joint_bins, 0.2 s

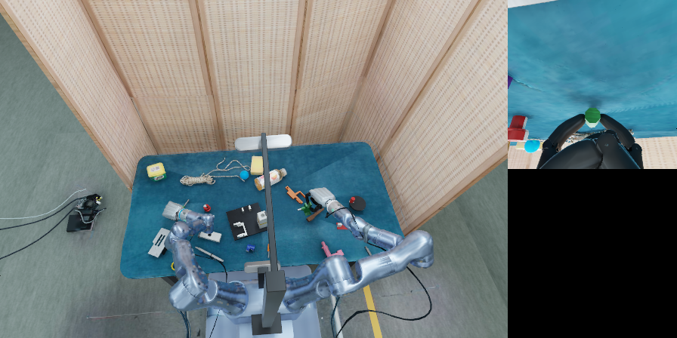R joints 15 -52 48 -120 -14 20 -62, 374 -234 203, -18 66 -73, 97 24 -2, 15, tips -28 101 106, -50 113 131, -52 87 95, -55 85 65, -70 83 53. L joints -60 -103 -18 -48 -29 72 32, 479 392 20, 55 -29 -78, 47 89 0, 15, tips 19 102 111, 43 111 135, 38 76 82, 48 74 63, 62 70 51. Camera -181 36 1406, 54 -2 -84, -6 -100 -1

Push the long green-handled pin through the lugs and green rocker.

144 139 125 127 143 131 131 0 128 128 128 128 128 128 128 128 128 128 128 128 128 128 128 128 136 126 115 128 134 128 0 128 128 128 128 128 128 128 128 128 128 128 128 128 128 128
